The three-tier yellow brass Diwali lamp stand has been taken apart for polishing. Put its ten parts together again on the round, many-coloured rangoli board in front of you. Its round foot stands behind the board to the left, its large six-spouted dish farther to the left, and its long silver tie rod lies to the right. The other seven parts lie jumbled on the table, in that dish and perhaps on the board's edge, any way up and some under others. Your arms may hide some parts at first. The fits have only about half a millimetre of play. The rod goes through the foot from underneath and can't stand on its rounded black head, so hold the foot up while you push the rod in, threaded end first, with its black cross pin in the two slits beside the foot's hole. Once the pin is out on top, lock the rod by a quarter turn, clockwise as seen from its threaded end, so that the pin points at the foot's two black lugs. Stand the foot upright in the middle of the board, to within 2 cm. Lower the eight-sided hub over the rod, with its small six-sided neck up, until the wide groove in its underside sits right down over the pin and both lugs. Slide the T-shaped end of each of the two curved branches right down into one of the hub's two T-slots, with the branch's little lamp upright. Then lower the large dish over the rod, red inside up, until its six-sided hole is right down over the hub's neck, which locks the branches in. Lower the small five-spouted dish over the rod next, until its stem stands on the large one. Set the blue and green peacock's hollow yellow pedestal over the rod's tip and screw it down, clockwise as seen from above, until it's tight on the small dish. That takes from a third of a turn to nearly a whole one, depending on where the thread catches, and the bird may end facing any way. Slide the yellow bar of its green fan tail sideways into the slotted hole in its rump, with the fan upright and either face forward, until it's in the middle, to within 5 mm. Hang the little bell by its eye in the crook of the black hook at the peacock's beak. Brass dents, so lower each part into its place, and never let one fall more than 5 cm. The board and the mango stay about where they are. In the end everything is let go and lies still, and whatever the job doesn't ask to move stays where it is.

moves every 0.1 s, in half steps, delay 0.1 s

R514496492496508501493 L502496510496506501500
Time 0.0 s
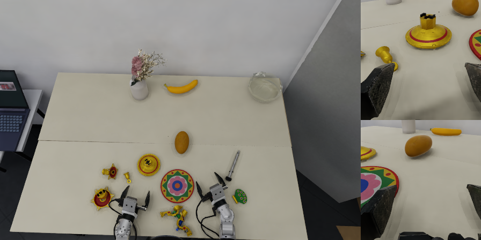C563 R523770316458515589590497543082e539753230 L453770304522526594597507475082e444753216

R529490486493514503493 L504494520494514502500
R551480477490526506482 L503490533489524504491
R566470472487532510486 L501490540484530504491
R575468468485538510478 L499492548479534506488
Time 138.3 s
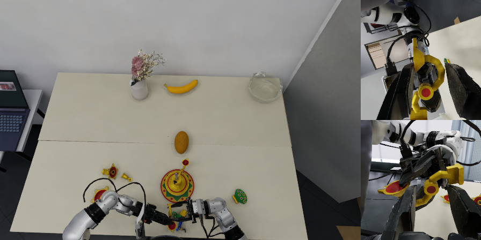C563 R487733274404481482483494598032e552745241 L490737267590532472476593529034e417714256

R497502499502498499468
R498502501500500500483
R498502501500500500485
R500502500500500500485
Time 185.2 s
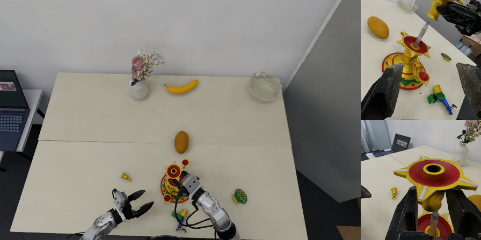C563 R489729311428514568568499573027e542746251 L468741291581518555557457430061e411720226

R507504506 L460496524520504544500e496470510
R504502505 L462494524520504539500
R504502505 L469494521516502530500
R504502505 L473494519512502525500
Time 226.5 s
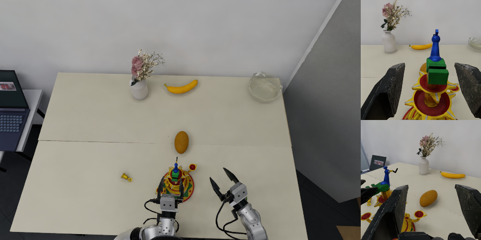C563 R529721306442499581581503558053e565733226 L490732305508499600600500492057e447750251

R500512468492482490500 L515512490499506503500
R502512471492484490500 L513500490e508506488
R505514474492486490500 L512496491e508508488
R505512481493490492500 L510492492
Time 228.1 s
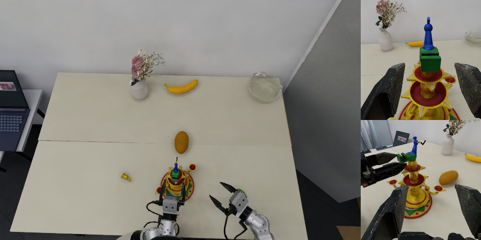C563 R527728295426516566566500575053e568727220 L492734304512499599599502488057e447751249

hold
hold
hold
hold
hold
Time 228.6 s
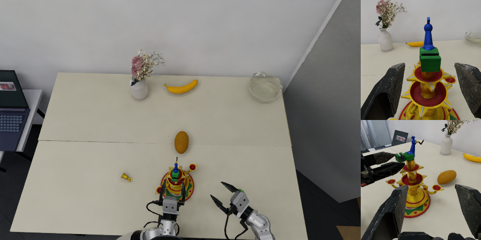C563 R528728295427516566567500574053e568726220 L492734304512499599599502488057e447751249

L502500516
L504500533499500498500
L502502532
L500504528
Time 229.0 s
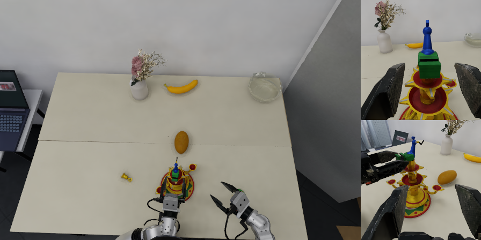C563 R528728295427516566567500574053e568726220 L492734307512499599599502488057e447751250

L500502526
L500502528
L499502520
L500502517
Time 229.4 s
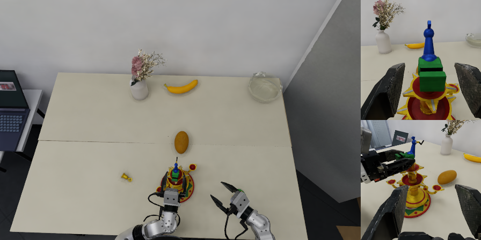C563 R528728295427516566567500574053e568726220 L493734311512499599599502488057e448750252

L500500517
L500500515
L500502515
L500500515
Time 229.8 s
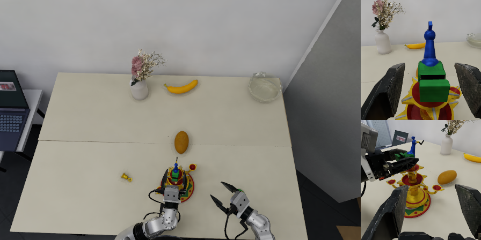C563 R528728295427516566567500574053e568726220 L493734313512499599599502488057e448749253

L501500513
L499500509
L500500504
hold
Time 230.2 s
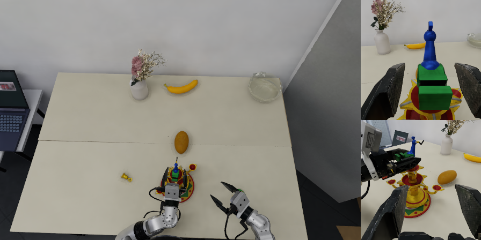C563 R528728295427516566567500574053e568726220 L493734315512500599599502488057e449749254

hold
L497500503497500499460
L499500503497500499460
L498500501499500498460
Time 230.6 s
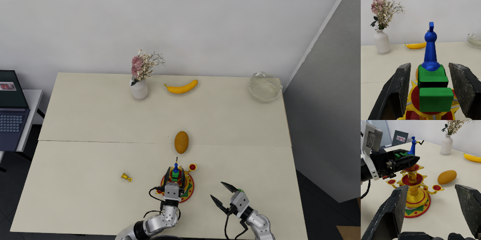C563 R528728295427516566567500574053e568726220 L493734315512500599599501488034e449749254

L500500500500500500474
L500500500500500500474
L500500500500500500474
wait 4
L500500500500506500490
L501500497500514500490
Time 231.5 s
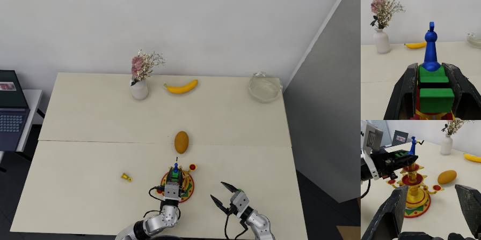C563 R528728295427516566567500574053e568726220 L493734315512501599599501488026e449749254

L505500496499526498490
L506500493499534498490
L506500493499538498490
L508500493499542498490
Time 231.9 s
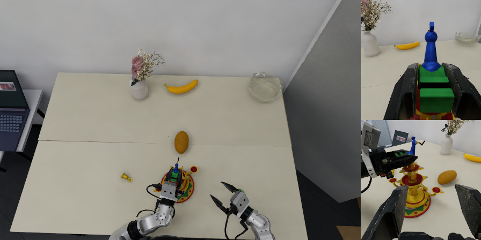C563 R528728295427516566567500574053e568726220 L494734315528500596596501472026e442747254

L507500491499542498490
L507500491497542499490
L505500491498542501490
L502500495498542501490
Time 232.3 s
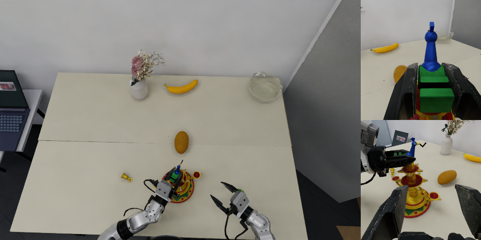C563 R528728295427516566567500574053e568726220 L496734313552501586586501448026e434744253

L502502495499542498490
L501502497499542498490
L497500499500538500490
L496502501498536501490
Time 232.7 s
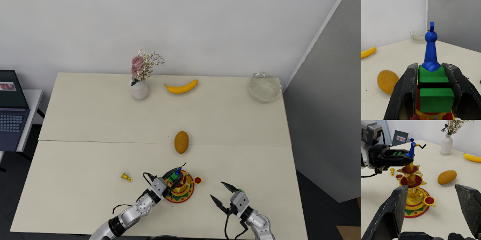C563 R528728295427516566567500574053e568726220 L497734312572500569569501428026e428740252

L494502502498528501490
L491502506498520501490
L491502506498510501490
L491502506
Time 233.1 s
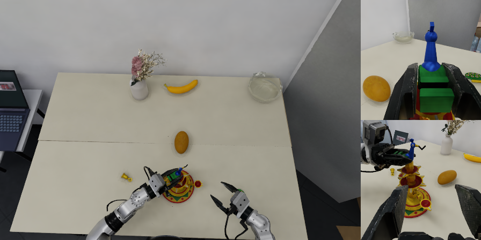C563 R528728295427516566567500574053e568726220 L497734311583500555555501417026e427738254

L492502507
L492502507
L492502507
L492500507
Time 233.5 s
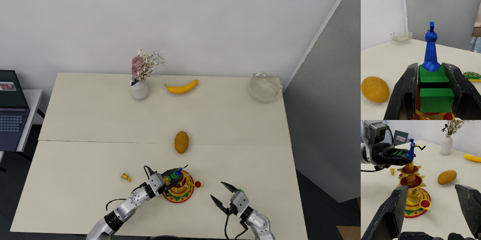C563 R528728295427516566567500574053e568726220 L497734311584500554554501416026e427737254

L491500506
L493500505
L495500504
L495500504
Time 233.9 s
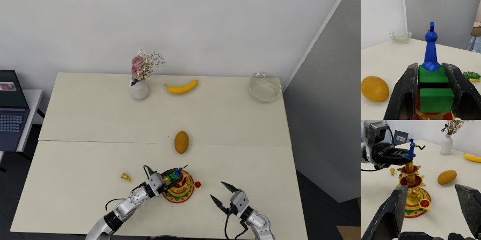C563 R528728295427516566567500574053e568726220 L497734311585500553553500415026e427737254

L495502504
L497502503
L497502503
L497500503
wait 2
L499500503500498500529
L498500501500498500529
L502500499500500500523
L509496490501506497505
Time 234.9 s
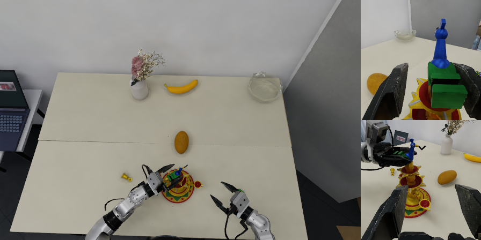C563 R528728295427516566567500574053e568726220 L495735313582502557557500418051e426737254

L509496490501506497500
L508496493
L506498493
R502506499499496492500 L493500488
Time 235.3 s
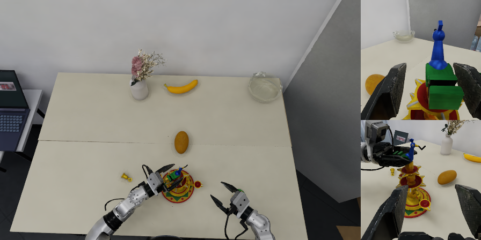C563 R528728295427516566567500574053e568726220 L496734313583501555555500417054e426737253

R504512499498494484500 L480500482
R511522500497490471500 L459498473
R513526501497486465500 L446492468
R515528500496486463500 L437482465500500500500
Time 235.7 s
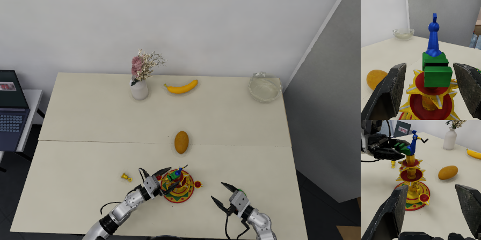C563 R529730294426525562563494578053e569723221 L491736309583502555555501417054e423735249

R515528500495488465500 L435470466500500500500
R513522499497490471500 L441468472500500500500
R512520502498490473500 L442466473498498501500
R512520502498490473500 L436464474498496501500
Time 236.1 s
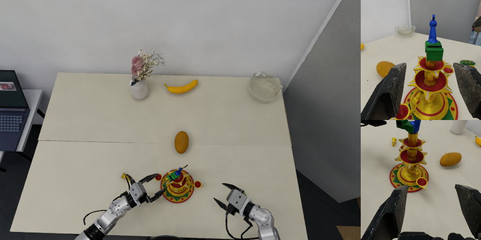C563 R531734294428542555554485583053e571718224 L480733303583505556556501417054e415728240

R512520502498490473500 L431462472499496503500
R509514501499492481500 L452464482
R512516502500492478500 L450464488501498502500
R514518503498490473500 L437470486498496505500
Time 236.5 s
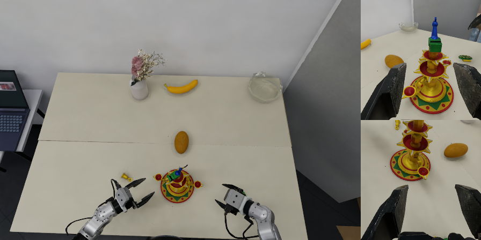C563 R532738293430552549546480586053e571715226 L469729297582509557557500418054e410717232

R514518503499490470500 L430476487497494508500e498452456
R515524500497488467500 L448478505500492506500e500482474
R517528500496486463500 L462490519500490511500
R520530501496484457496 L476508516496492510500
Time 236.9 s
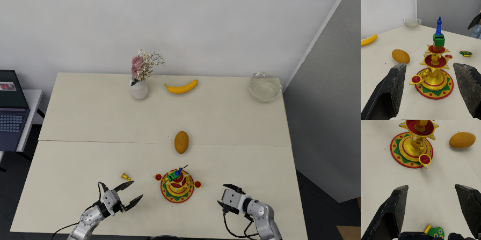C563 R534741293438565543535474590053e572711229 L459727295580514559559500420054e409710226

R523534499496484457500 L485508510496494506500
R523536499494484457500 L490504506
R523536497493484455500 L491504506
R526538496492484454500 L491504506
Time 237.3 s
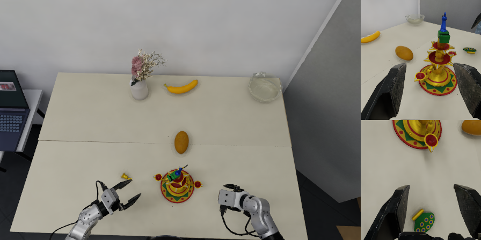C563 R536745294452580536518469593050e571706233 L458728296578517560560501420054e409709226

R528542493492484454500 L493504505
R526540496492486454500 L494504502
R525538497492486454500 L496502501
R525534499494484453500
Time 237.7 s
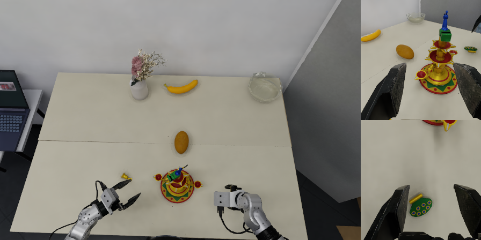C563 R540751293471591528500470596050e571707238 L457728296578518560561501421054e409709226

R527534498494484453500
R526532500497484454500
R524530501497484454500
R524528501497482454495
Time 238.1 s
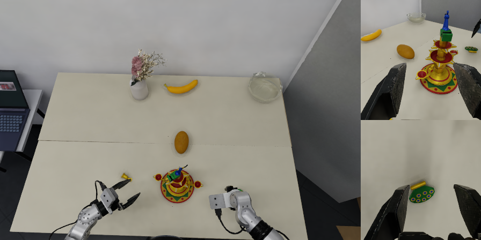C563 R543757292493597522483477596050e569709243 L457728297578518560561500421054e409709226

R523526504497482454495
R523526504497482454500
R519522505498484458500
R517514504500488468500
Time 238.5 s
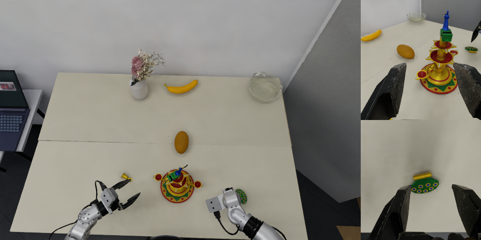C563 R547762292516597519467487594046e567712248 L457728297578518560561500421054e409709226

R515510505502490473500e491492521
R512508508503490475500e489488522
R509512507501488476500
R510514503499492481500
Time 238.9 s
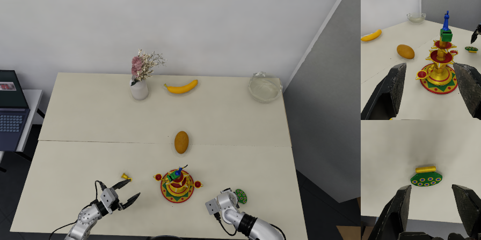C563 R549764292530593519460494591046e566712252 L457728297578518560561500421054e409709226

R509508505501492480500
R508504510503492480500
R504502511503494486500e490492519
R502498510503496492500e494488513
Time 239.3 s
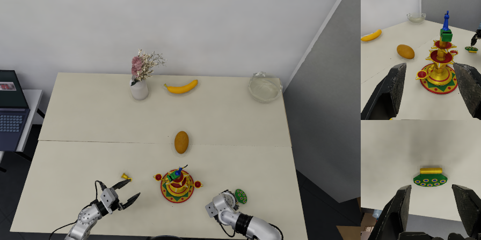C563 R550767291539590519455500590046e564713254 L457728297578518560561500421054e409709226

R502498506
hold
R500496506
R500496506
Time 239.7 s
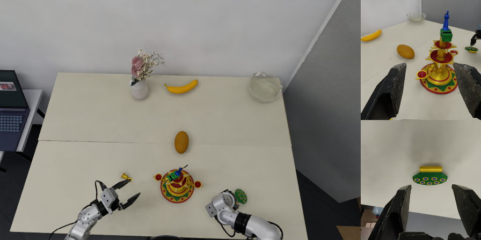C563 R551767291541589519455501589046e564712255 L457728297578518560561500421054e409709226

R498496505
R498498505
R500498504
hold
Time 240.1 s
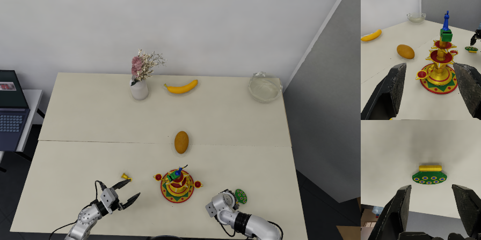C563 R551767292541589520455501589046e564712255 L457728297578518560561500421054e409709226

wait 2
R506516504
R511532506
R516544507
R517544506
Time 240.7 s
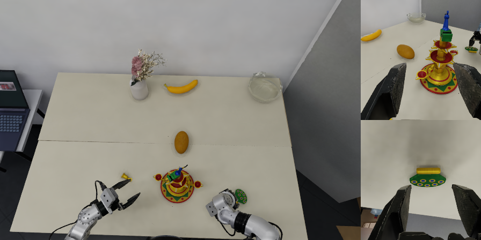C563 R552770293540589521454500589046e563713255 L457728297578518560561500421054e409709226

R517536506500502500500
R514528503
R511522500
R508522499e498500505
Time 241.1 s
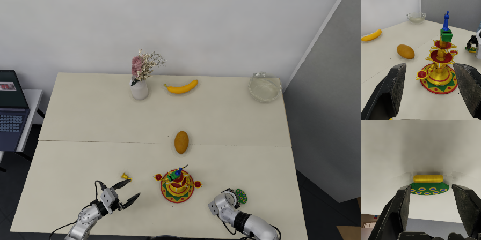C563 R554775295541589522455499589046e563716256 L457728297578518560561500421054e409709226

R506516498e498496505
R504510494
R503506492
R500502496
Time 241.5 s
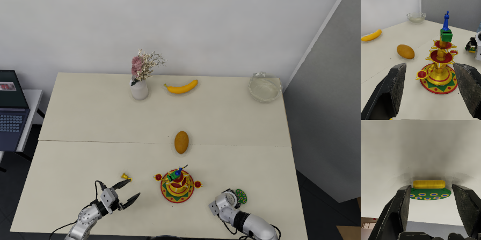C563 R555777295541589522454499589046e563716256 L457728297578518560561500421054e409709226

R501502497498502501460
R503502497498502501460
R501500497500500500466
R501502497500500500466
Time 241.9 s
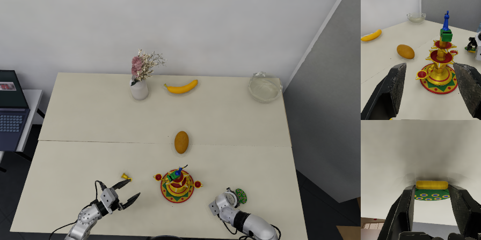C563 R555778295541589521455500589035e563715256 L457728297578518560561500421054e409709226

R502500499500500500466
R501492497
R501486497
R497474499
R496468501
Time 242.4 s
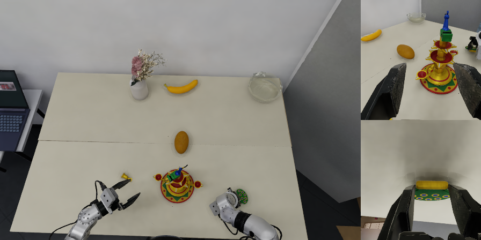C563 R556776294541589521455500589035e563714256 L457728297578518560561500421054e409709226

R494460502
R494458502
R494470502
R494486502
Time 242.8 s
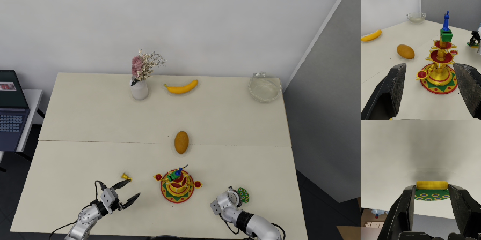C563 R556770294541589521455500589035e564711255 L457728297578518560561500421054e409709226

R494496502
R495496504
R495496504
R495496504
R495496504
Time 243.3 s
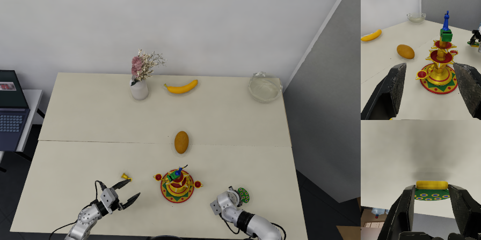C563 R556769294541589520455500589035e564710255 L457728297578518560561500421054e409709226

R496498501
hold
hold
hold
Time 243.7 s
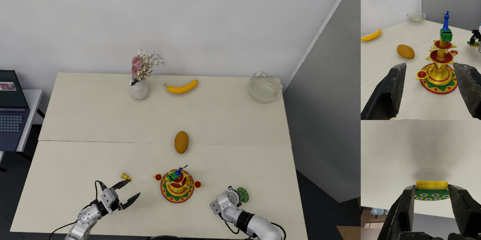C563 R555769294540589521455500589035e564710255 L457728297578518560561500421054e409709226

hold
R490498497497500508490
R480494493493498514490
R464492484484494526490
R456488481481494533490
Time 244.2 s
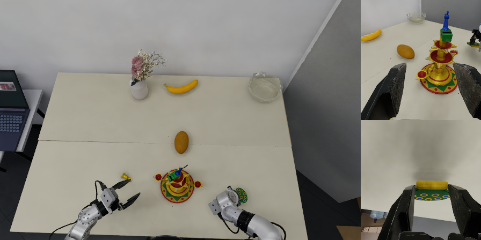C563 R553769293536592518454500589035e564710254 L457728297578518560561500421054e409709226

R446488478479492539490
R442488478478492541490
R442486478478492543490
R444484477478492543490
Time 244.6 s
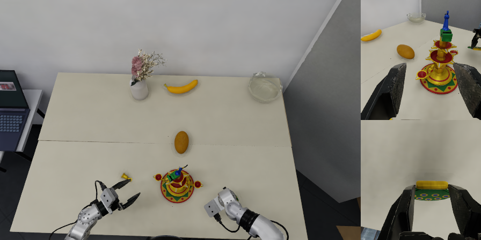C563 R544767289514599507450501586035e565708253 L457728297578518560561500421054e409709226

R444484477478492543490
R442484478478494543490
R443482475476496544490
R440480474476496544490
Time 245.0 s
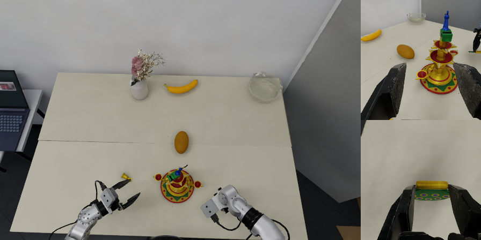C563 R534764286489599495446498584035e566707252 L457728297578518560561500421054e409709226

R438476473477496546490
R438470473477498546490
R438462473477502546490e499494503
R435456472477504546490e499494503
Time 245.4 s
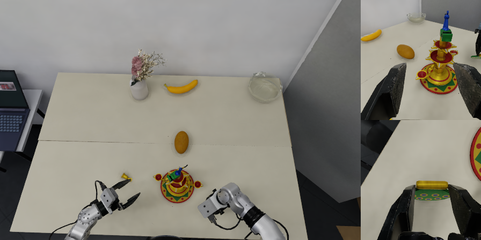C563 R523759281465592482445495583035e566708252 L457728297578518560561500421054e409709226

R434454470477506546490
R436452469476508544490
R435446472477508546490
R435444472477506546490
